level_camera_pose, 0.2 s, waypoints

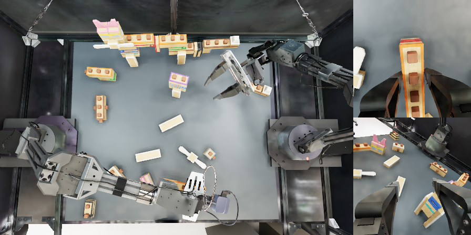R 122 657 161, -81 20 -55, -58 -36 73, 48. L 71 803 -171, 17 99 -3, -20 0 -98, 31. Camera 850, 2 99 11, 100 -2 0
R530664290419520445442464573048 L518701207517599497480500402031

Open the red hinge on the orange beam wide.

R534655289415485450451487586049 L517701207516599497480500402000
